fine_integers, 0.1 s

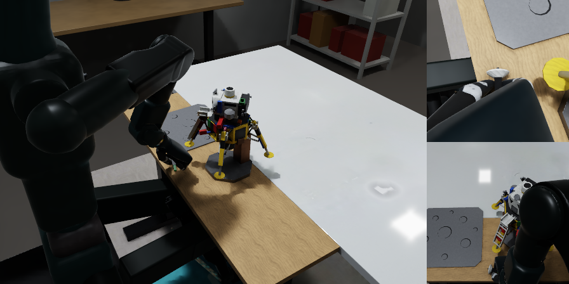R 323 52 12, 15 47 -87, 95 -30 1, 9, tips -31 67 212, -23 95 205, -28 67 143, -46 80 131, -69 90 130. L 183 286 260, 67 -36 65, 73 47 -49, 68, tips 2 46 219, -3 132 213, 16 74 153, 34 84 140, 58 94 142. Camera -34 -789 747, 42 69 -58, 85 -52 -1
32278,5176,1238,-22416,-16452,-5983,946,-3138,6658,21225,-2279,9472,20537,-2797,6677,14329,-4578,7993,13078,-6919,8965,12999,18343,28554,25997,-944,9107,-11209,6789,208,4647,21859,-267,13213,21334,1567,7352,15290,3416,8419,14047,5816,9419,14216

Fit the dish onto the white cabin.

30640,6061,4091,-22058,-16421,-6147,0,-3137,6655,21226,-2279,9473,20537,-2789,6683,14315,-4578,7993,13078,-6918,8965,12999,18335,28568,26022,-952,9091,-11208,7268,213,4670,21862,-251,13166,21342,1566,7352,15289,3416,8419,14047,5816,9419,14215
